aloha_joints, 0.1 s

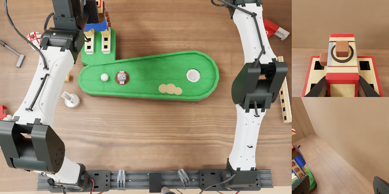R joints 1 140 132 -11 -57 -3, 628 -97 276, 50 85 -16, 82 -52 -23, 69. L joints -7 100 86 -16 -7 -4, 527 210 274, 87 2 -49, 2 -100 1, 31. Camera 32 22 907, 28 1 -96, -1 -100 -1
[-0.128, 1.739, 1.507, -0.283, -0.123, -0.065, 0.31, 0.023, 2.451, 2.312, -0.187, -1.002, -0.050, 0.70]

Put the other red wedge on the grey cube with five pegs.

[-0.128, 1.736, 1.480, -0.260, -0.123, -0.065, 0.19, -0.002, 2.426, 2.354, -0.202, -1.001, -0.052, 0.71]
